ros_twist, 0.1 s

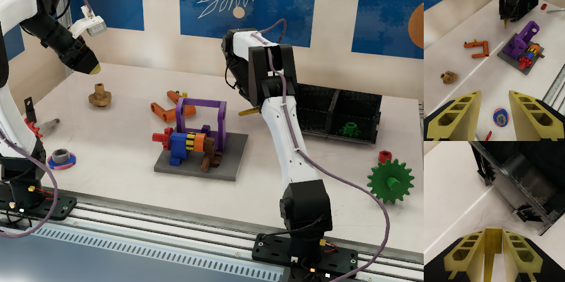R 516 -124 48, 37 -37 -85, -71 -70 0, 24. L 270 252 230, 45 -49 -74, -74 -67 0, 40. Camera -816 -344 756, 82 23 -52, 27 -96 0

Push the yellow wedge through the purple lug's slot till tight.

right_twist: {linear: {x: 0.012, y: 0.100, z: 0.085}, angular: {x: 0.59, y: -0.20, z: 0.04}}
right_gripper: {position: 0.000}
left_twist: {linear: {x: 0.084, y: -0.031, z: -0.041}, angular: {x: -0.03, y: -0.24, z: -0.20}}
left_gripper: {position: 0.040}
